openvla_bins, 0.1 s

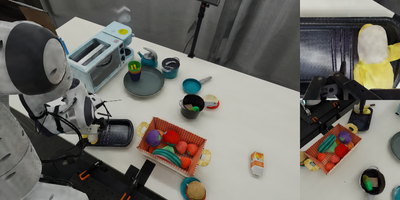R -280 151 919, 0 61 79, -100 -1 1, 85. Camera 871, 0 -60 -80

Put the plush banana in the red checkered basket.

128 128 128 128 128 128 243
